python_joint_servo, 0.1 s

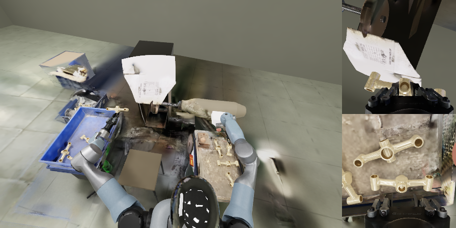R joints -142 -70 78 32 19 -16 -78, 662 -409 583, -4 -37 -93, 99 -12 1, 45. L joints 126 38 -31 -60 3 34 -58, 701 571 768, 98 -18 10, 20 93 -31, 24. Camera -49 73 1656, 67 4 -74, 10 -99 3
right.servo_j([-2.476, -1.213, 1.369, 0.559, 0.327, -0.283, -1.363])
right.gripper.move(0.045)
left.servo_j([2.199, 0.660, -0.535, -1.056, 0.060, 0.593, -1.013])
left.gripper.move(0.024)

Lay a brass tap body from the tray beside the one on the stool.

right.gripper.move(0.044)
left.servo_j([2.188, 0.700, -0.488, -1.073, 0.159, 0.627, -1.105])
left.gripper.move(0.000)
